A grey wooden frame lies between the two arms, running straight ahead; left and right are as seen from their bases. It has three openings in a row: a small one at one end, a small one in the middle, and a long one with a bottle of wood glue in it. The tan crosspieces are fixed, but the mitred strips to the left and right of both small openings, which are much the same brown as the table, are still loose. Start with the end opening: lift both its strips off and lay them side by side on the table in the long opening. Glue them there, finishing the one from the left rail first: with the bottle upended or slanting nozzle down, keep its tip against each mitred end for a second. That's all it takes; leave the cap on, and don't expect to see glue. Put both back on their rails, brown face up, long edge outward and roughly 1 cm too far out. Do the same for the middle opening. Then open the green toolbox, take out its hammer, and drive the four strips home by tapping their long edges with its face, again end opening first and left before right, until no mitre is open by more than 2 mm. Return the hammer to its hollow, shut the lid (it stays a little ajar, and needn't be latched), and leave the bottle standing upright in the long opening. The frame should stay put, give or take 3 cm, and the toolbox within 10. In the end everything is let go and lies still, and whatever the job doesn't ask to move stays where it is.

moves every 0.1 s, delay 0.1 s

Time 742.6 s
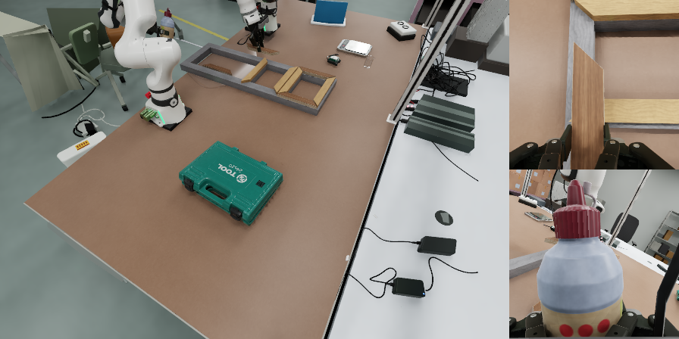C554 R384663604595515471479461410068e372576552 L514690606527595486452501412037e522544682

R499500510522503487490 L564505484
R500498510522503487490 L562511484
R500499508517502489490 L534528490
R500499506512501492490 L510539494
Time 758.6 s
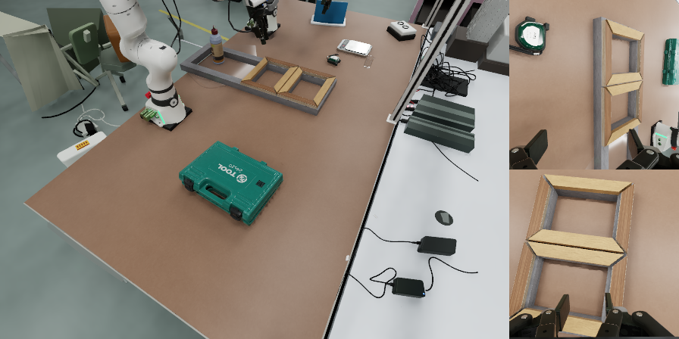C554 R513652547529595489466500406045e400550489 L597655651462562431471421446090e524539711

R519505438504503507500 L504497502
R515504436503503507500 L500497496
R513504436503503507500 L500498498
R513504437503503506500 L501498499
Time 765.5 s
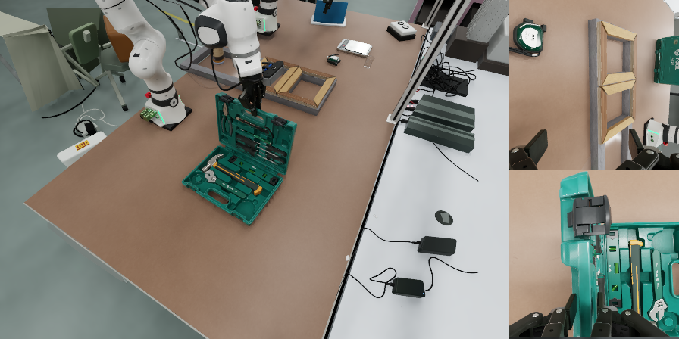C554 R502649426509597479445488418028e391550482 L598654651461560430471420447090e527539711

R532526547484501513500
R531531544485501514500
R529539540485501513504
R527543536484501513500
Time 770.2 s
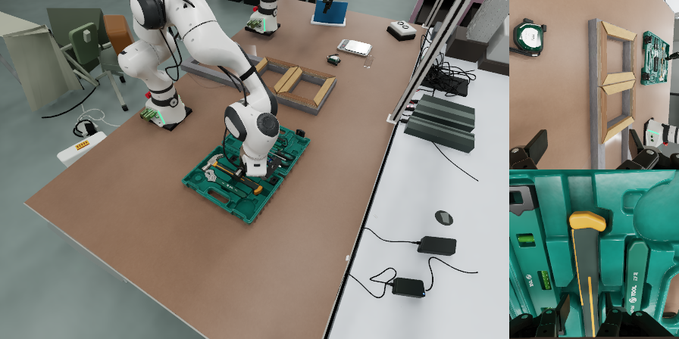C554 R482701391472595514444496417045e434574456 L598654651461560430471420447090e527539711

R500498499
hold
hold
hold
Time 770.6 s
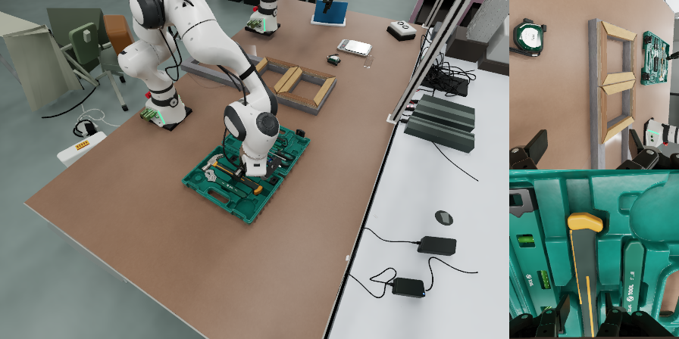C554 R482701390473595514444496417045e434573456 L598654651461560430471420447090e527539711

hold
hold
hold
R495508505
R490516509500499500500
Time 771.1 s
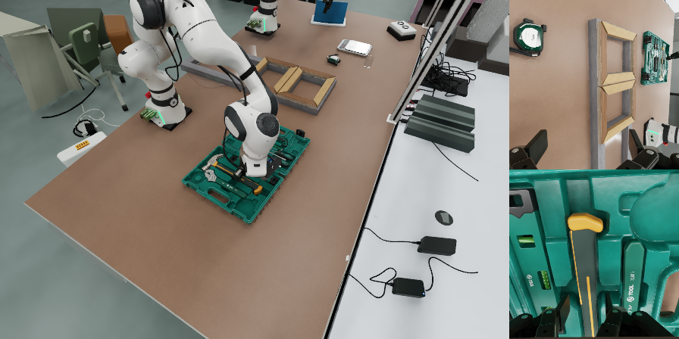C554 R482701391472595515444496417045e434574456 L598654651461560430471420447090e527539711

R489520510
R491517508
R496513504
R498513502
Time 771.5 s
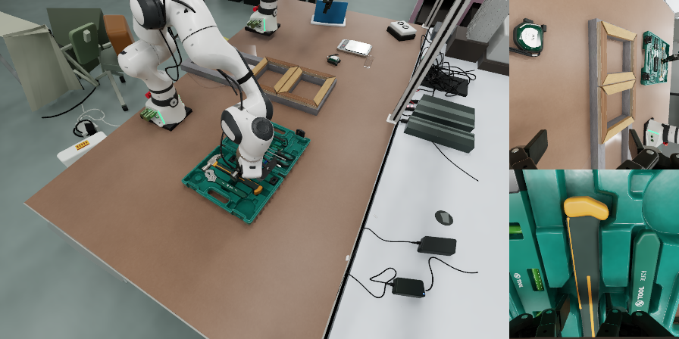C554 R478709394472595514444496417045e435574455 L598654651461560430471420447090e527539711

R499513500
R499513500
R500507500500499499460
R500503500500499499460
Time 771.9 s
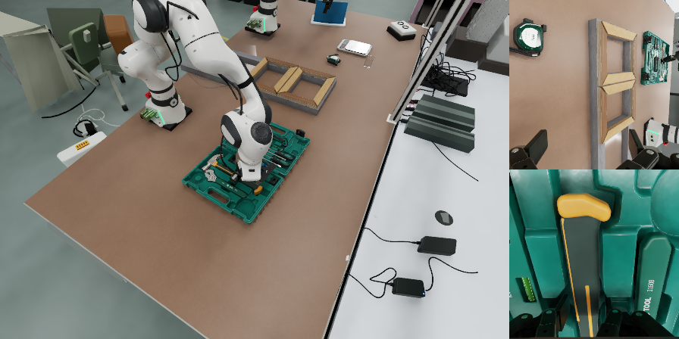C554 R478713394472595514445496417042e436576455 L598654651461560430471420447090e527539711

R500500500499500500460
R499500501499500500468
R500500501500500500470
R500500501500500500470
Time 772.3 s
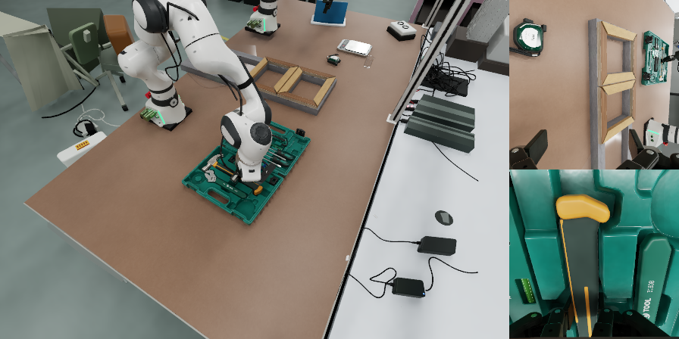C554 R478713394473595514445496417030e435575455 L598654651461560430471420447090e527539711

R500500501500500500470
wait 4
R500495501498500498490
R500491501497500496490
R500485501496500493490
R500483500496500493490
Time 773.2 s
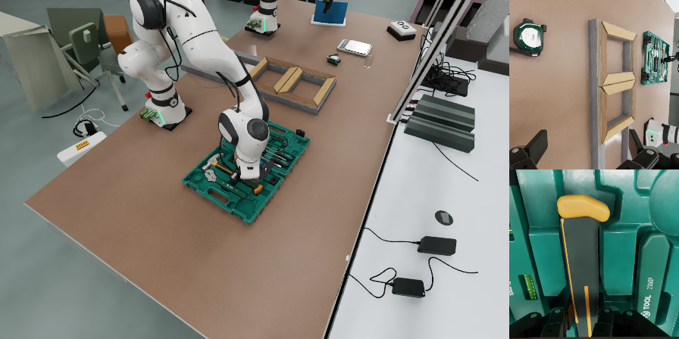C554 R478711395477597510445496417030e432571457 L598654651461560430471420447090e527539711

R499479500494499490490
R497477501492499488490
R494471504489499484490
R491468505488499481490
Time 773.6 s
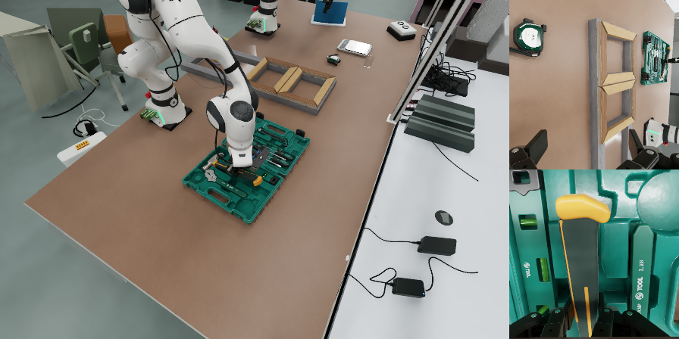C554 R477702396494600499445496417030e421562464 L598654651461560430471420447090e527539711

R489467506488499480490
R489469506488500481490
R494470503492500488490
R498471502496499494490
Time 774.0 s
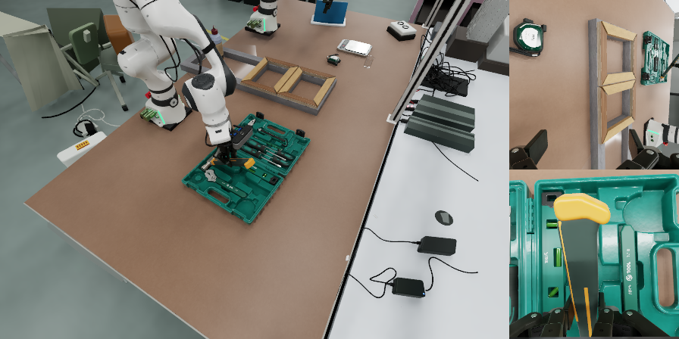C554 R473690399519597483445496417030e406553474 L598654651461560430471420447090e527539711

R502481497
R501491495
R499500496
R501498495
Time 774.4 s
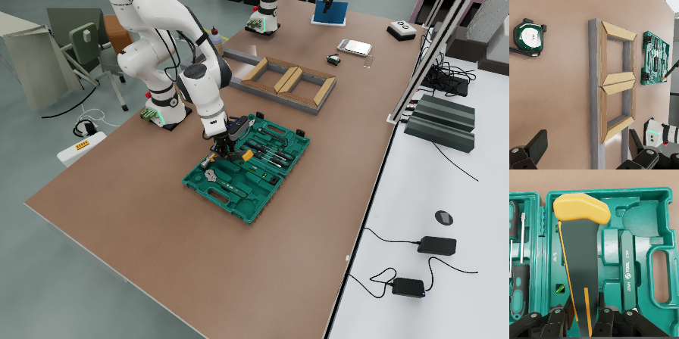C554 R473686399520597483445497416030e401551477 L598654651461560430471420447090e527539711

R501496495
R500498497
hold
hold
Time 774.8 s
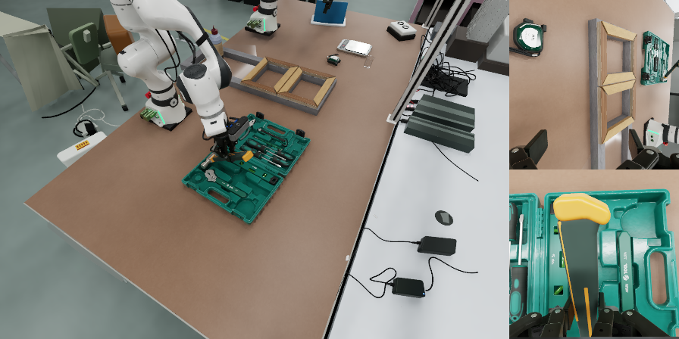C554 R474685398520596482445496416030e400551478 L598654651461560430471420447090e527539711

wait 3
R500484501502502502490
R501469503504503504490
R514467527504502503490
R526479550
R536495568
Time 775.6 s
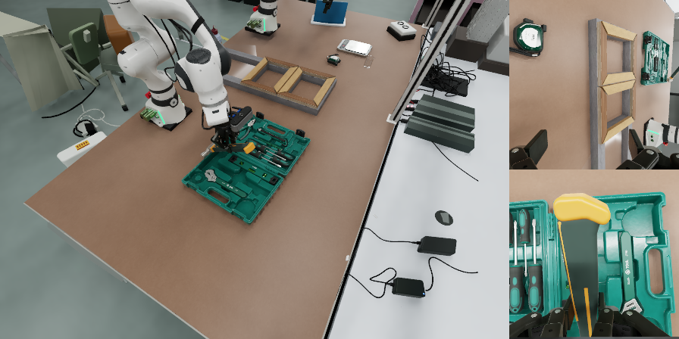C554 R479674408516598487443498418030e395550483 L598654651461560430471420447090e527539711

R535495564499499499490
R533491559498499498490
R534492560499500497490
R536493562499500497490
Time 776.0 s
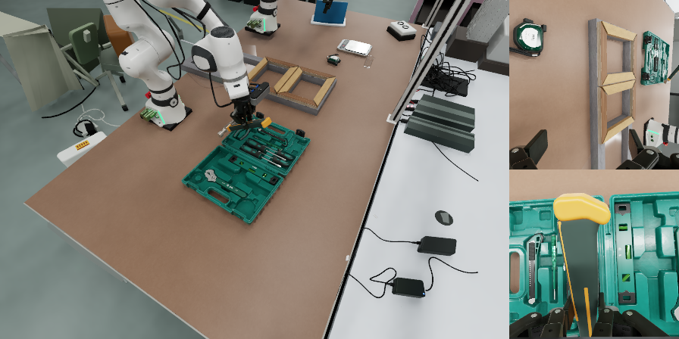C554 R494671435518597485444498417030e392549489 L598654651461560430471420447090e527539711

R536493561499500497490
R538492560498500496490
R538492560498500496490
R540493558498500495490
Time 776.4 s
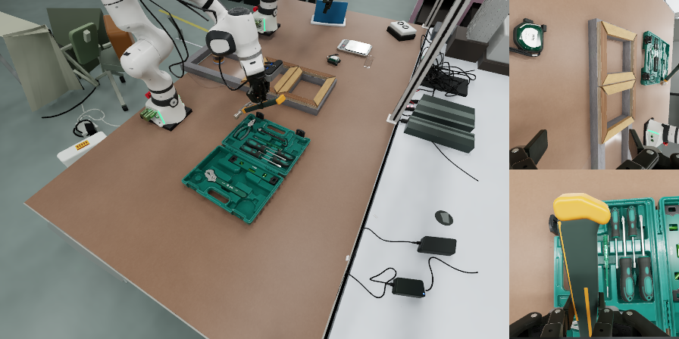C554 R509667461524596483444499417030e394549493 L598654651461560430471420447090e527539711

R541494557499499495490
R542494557498499494490
R542494557498500494490
R544493557497500492490
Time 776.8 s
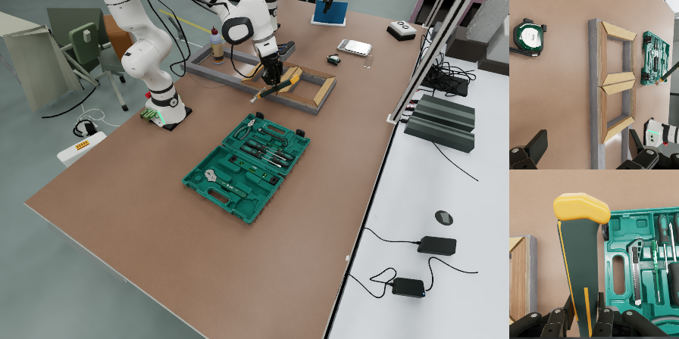C554 R526664485532593481445501416030e402550494 L598654651461560430471420447090e527539711

R544493557497500492490
R544494556496500491490
R545494557496500491490
R546495557496501490490
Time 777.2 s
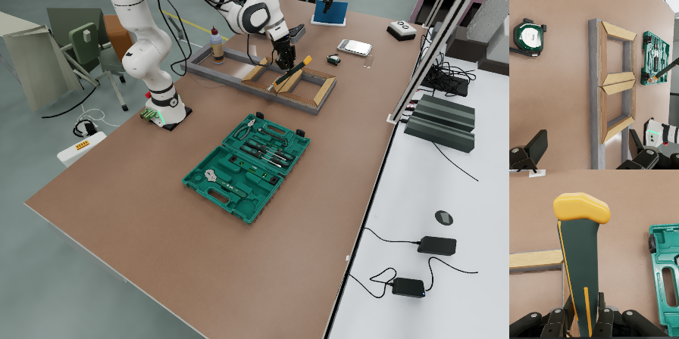C554 R544661509543587477446504416030e415553494 L598654651461560430471420447090e527539711

R546495557496501490490
R546495557496500489490e545521502
R546495557496500489490e545524507
R546496557495501487490
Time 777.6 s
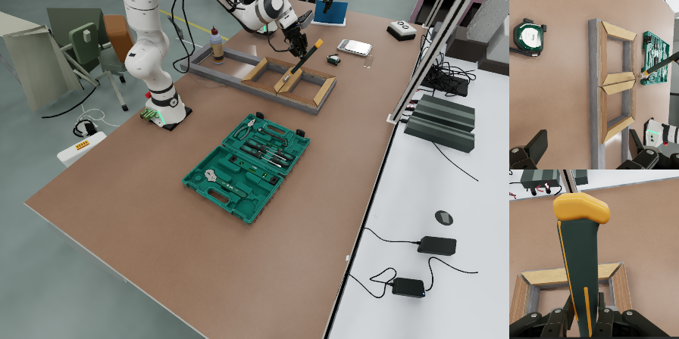C554 R562658532556578471447507416030e431561497 L598654651461560430471420447090e527539711

R545499560495501487490
R543499563495501486490
R544499559495501486490
R542501560494501486490
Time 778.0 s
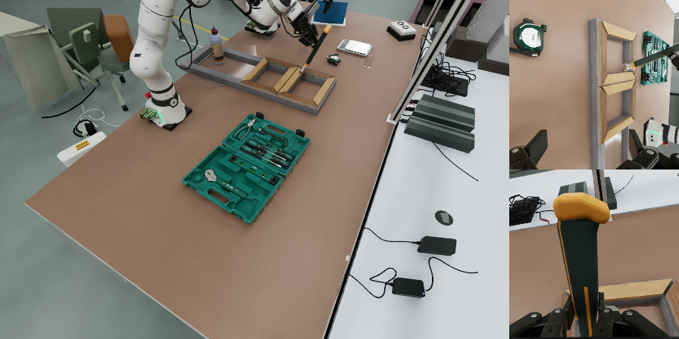C554 R580657556569563465447511416030e447576508 L598654651461560430471420447090e527539711

R539503564494501486490
R536506562495501485490
R534509558495501486490
R522520536497501491490
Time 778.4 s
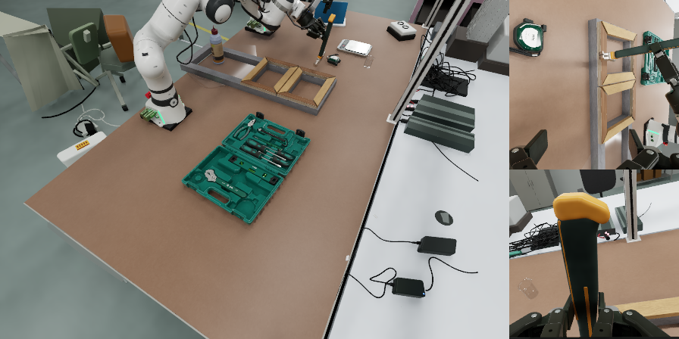C554 R595660581580544459448516416030e456595524 L598654651461560430471420447090e527539711

R511528518498500496490
R503517503
R502504501
R499498504
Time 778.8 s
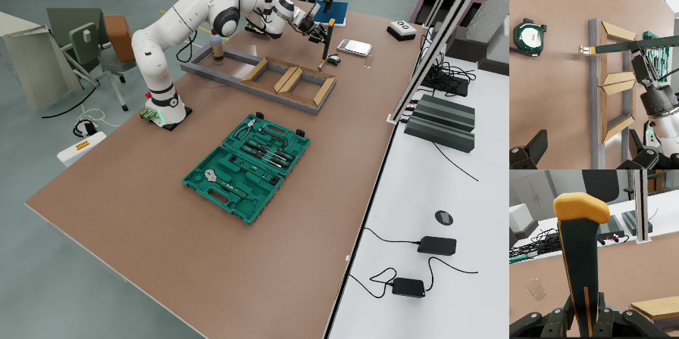C554 R598666584581540458448517416030e458608531 L598654651461560430471420447090e527539711

R498502505
R498504503
R499503502
R499501502
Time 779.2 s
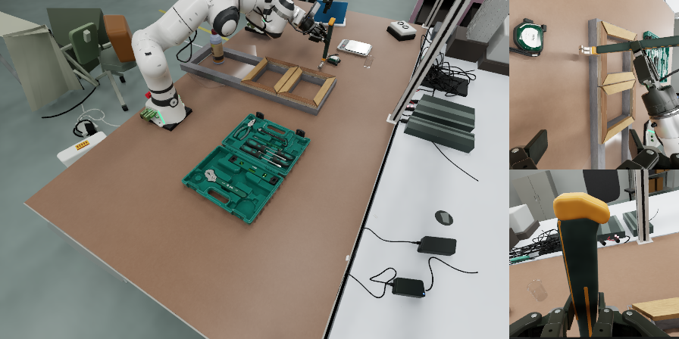C554 R598666585581540458449516416030e458608531 L598654651461560430471420447090e527539711

R499501502
hold
hold
hold
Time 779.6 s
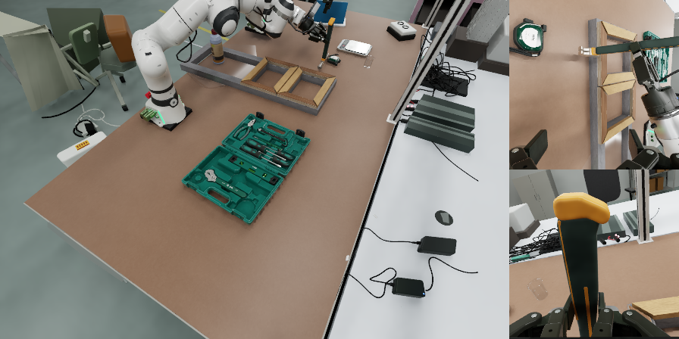C554 R597667585581541459449516416030e458608531 L598654651461560430471420447090e527539711

hold
R501502502501500501490
R503503504503500502490
R497505494495500505490
R491505481487500508490
R496501494498501502490
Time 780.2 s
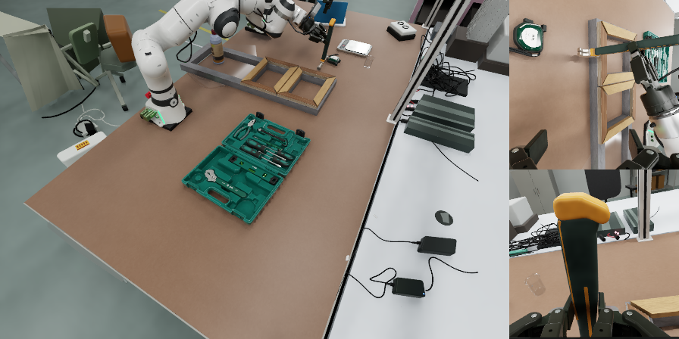C554 R596669582578543455448506415030e458609531 L598654651461560430471420447090e527539711

R507494515512500494490
R503497504502499498490
R491506481487500506490
R495502493497501501490
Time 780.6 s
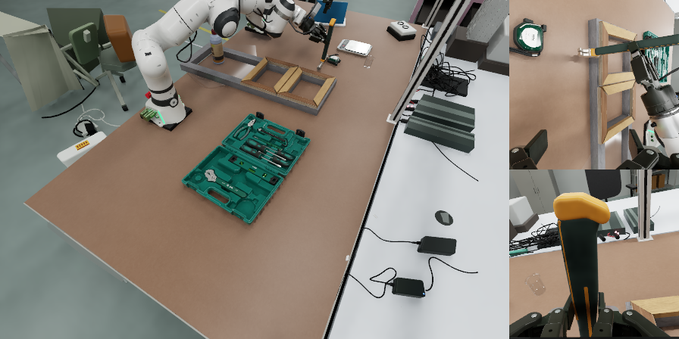C554 R596669581578543455448505415030e458609531 L598654651461560430471420447090e527539711

R508492518513500493490
R510495517510499494490
R504501504
hold
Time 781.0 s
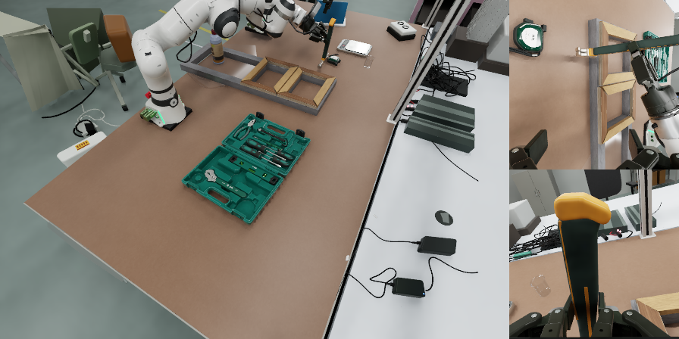C554 R598668586581544460449517416030e458609531 L598654651461560430471420447090e527539711

R500497500
hold
hold
hold
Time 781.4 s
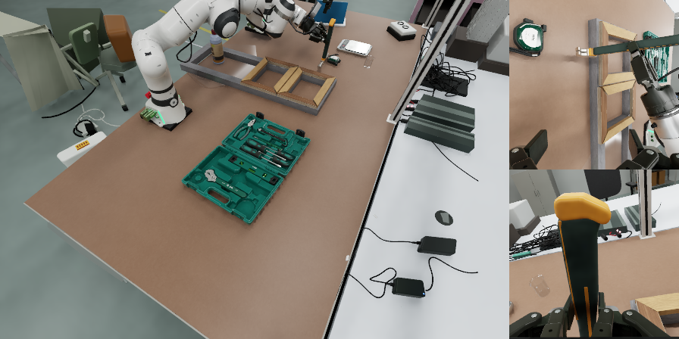C554 R598667586581543460449518416030e457607532 L598654651461560430471420447090e527539711

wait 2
R472500515
R445500531499500501490
R453498524
R484496504
R507506477494500505490
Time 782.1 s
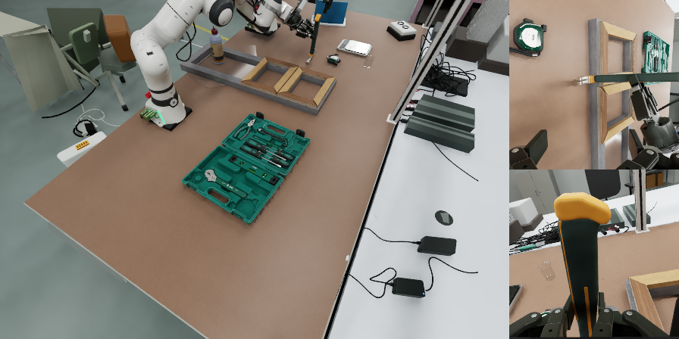C554 R582666595581542459448516416030e453599534 L598654651461560430471420447090e527539711

R500510469487499509490
R498501496498500502490
R506493522512501494490
R510497518509500494490
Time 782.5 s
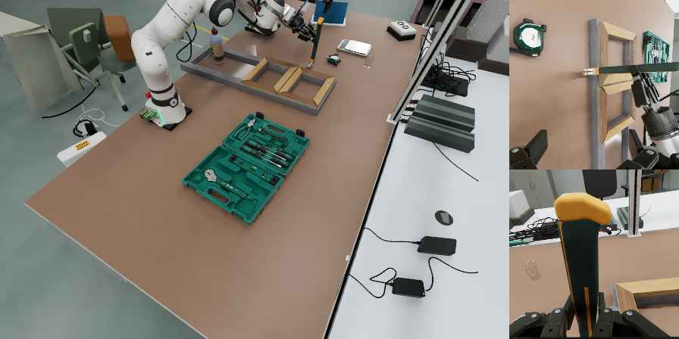C554 R584667592580544459448515416030e454599532 L598654651461560430471420447090e527539711

R506503503
R500502498
R500497501
hold
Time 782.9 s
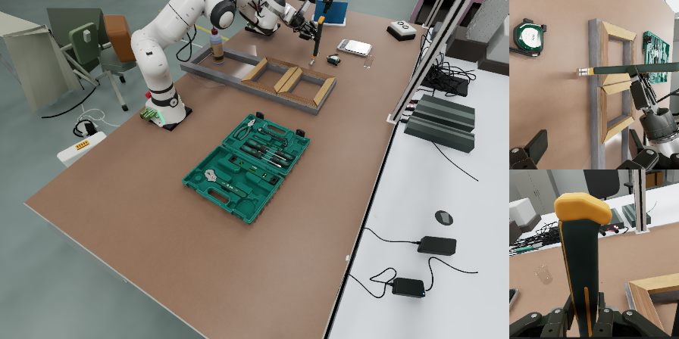C554 R586667593581543459449517416030e454601533 L598654651461560430471420447090e527539711

hold
hold
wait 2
R501486501500497503490
R502471503499494505490
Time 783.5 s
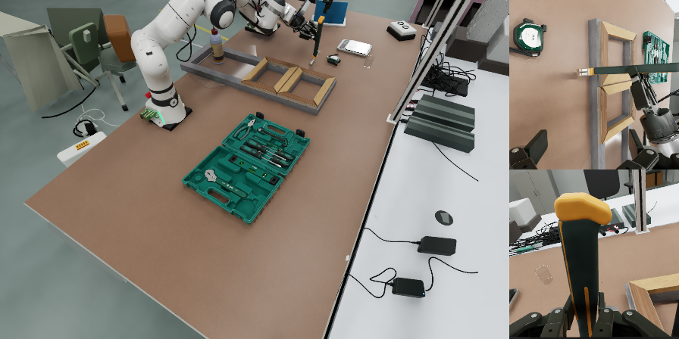C554 R586667593581544460450516415030e455600532 L598654651461560430471420447090e527539711

R507473513500484509490
R511489522501475512490
R507505526502469515490
R500501521500469516490
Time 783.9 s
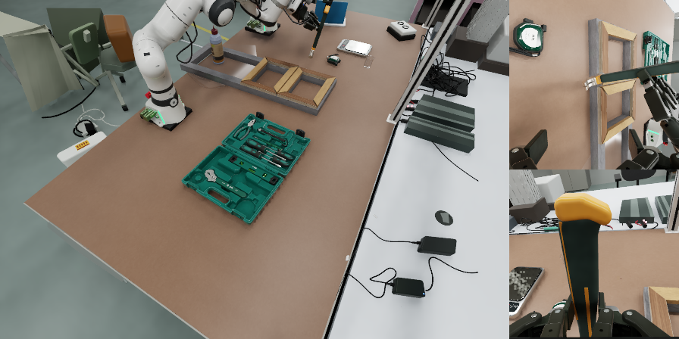C554 R589659601581556487477510403030e456595524 L598654651461560430471420447090e527539711

R485498519498469516490
R476500514496469516490
R468504503495469516490
R465503494494468515490
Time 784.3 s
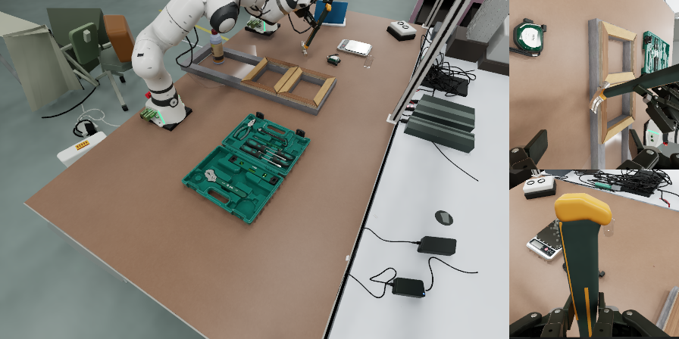C554 R582660607566573517521503402030e460593510 L598654651461560430471420447090e527539711

R460503483492468513490
R458504477492468512490
R458505467491468511490
R461504461492468509490
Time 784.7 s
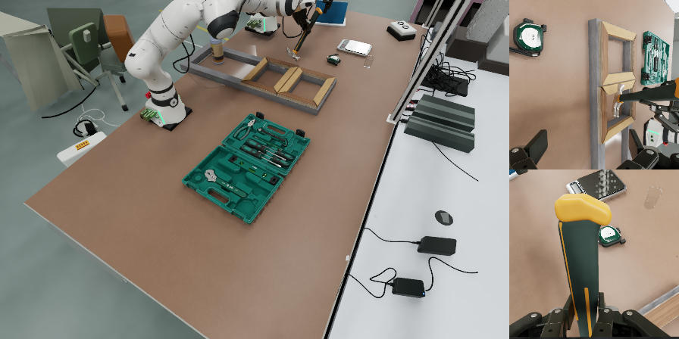C554 R566662597541586531564497423030e460590492 L598654651461560430471420447090e527539711

R464506455492467507490
R466506453493467505490e490495459
R470506448494467504490e489496461
R472504447495466503490
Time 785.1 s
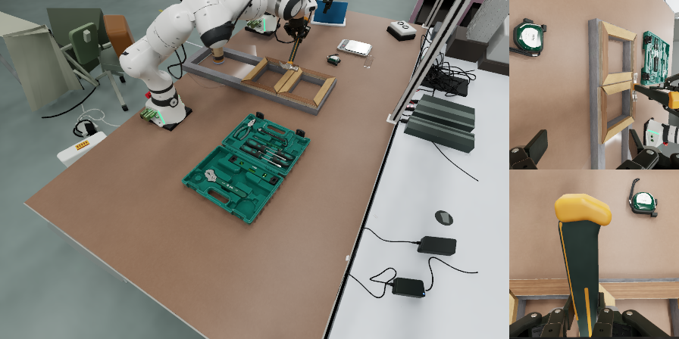C554 R553666576518593533593496463030e457589474 L598654651461560430471420447090e527539711

R474503445497466502490
R476503446499466501490
R477503446501466501490
R476502447501466501490
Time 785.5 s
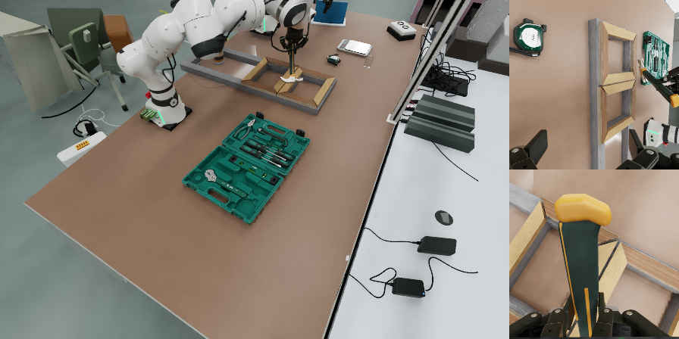C554 R543669552499594533599496514030e452591459 L598654651461560430471420447090e527539711

R475500446503467502490
R473500444504467502490
R471499439505466503490e483504474
R470499436505467504490e483502478
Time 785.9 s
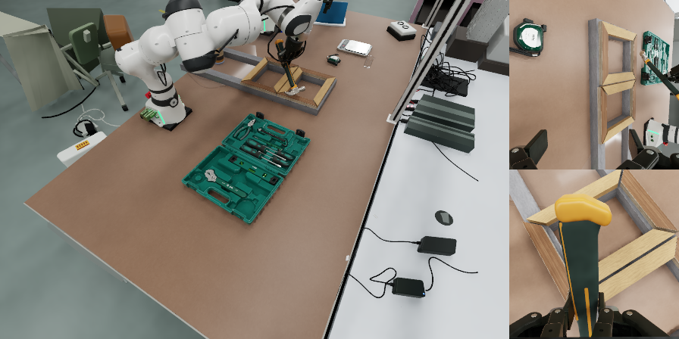C554 R532670527479592532579497561030e446594448 L598654651461560430471420447090e527539711

R472501439504470505490
R476503442503473505490
R487515466502484503490
R496524486501494501490
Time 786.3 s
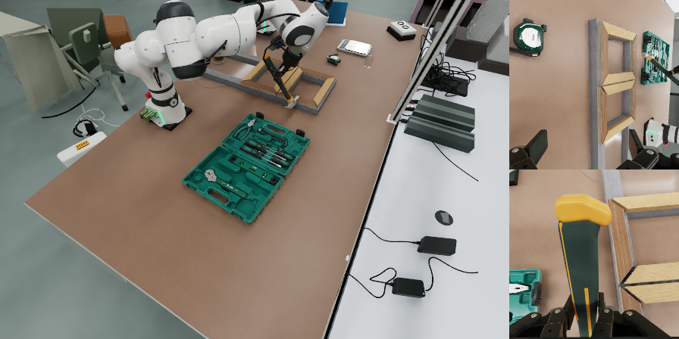C554 R522673503462589525552498585030e442596441 L598654651461560430471420447090e527539711

R499518502
R500504502
R501494501
R499495500
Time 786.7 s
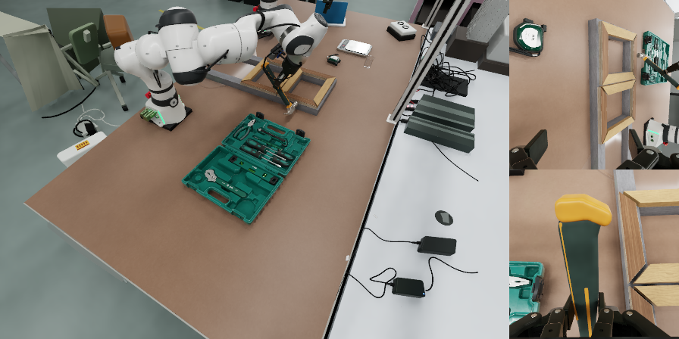C554 R522678504462589525550497586030e442599440 L598654651461560430471420447090e527539711

R498498501
R499498501
R499498501
hold
hold
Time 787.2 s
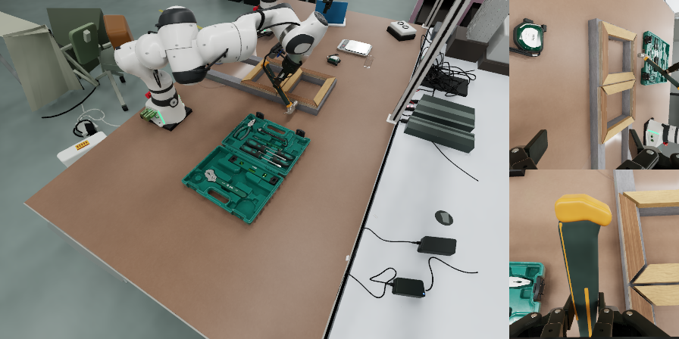C554 R522677504462589525551497586030e442598440 L598654651461560430471420447090e527539711

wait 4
R496502497
R492504494
R504503513
R519501535
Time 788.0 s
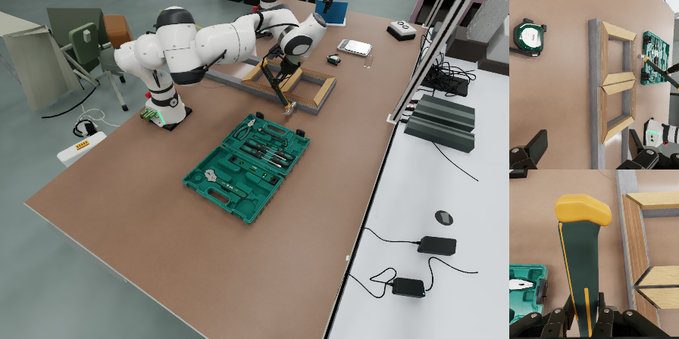C554 R520678503462589526551497586030e441598439 L598654651461560430471420447090e527539711

R509500515
R488502475
R495500481
R513499523
